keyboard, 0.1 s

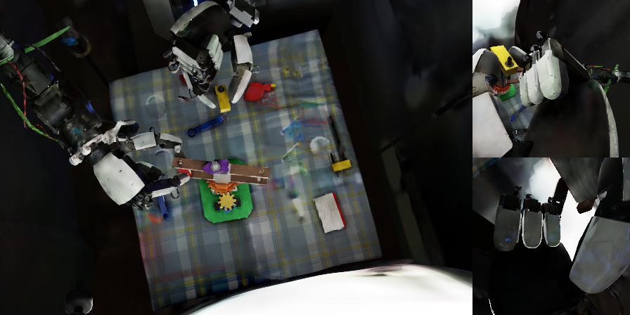R -109 955 185, 97 -2 22, -23 -12 97, 45, tips 38 110 73, 40 39 80, 22 77 8, 37 76 -6, 51 75 -20. L -20 765 247, 22 52 -82, -97 1 -25, 14, tips 45 -88 66, 42 -46 68, 27 -70 9, 41 -69 -5, 55 -66 -17. Camera 1104, 0 98 20, 100 0 0

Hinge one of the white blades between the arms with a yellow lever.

R> x17 L> a10 r1 s8 x14
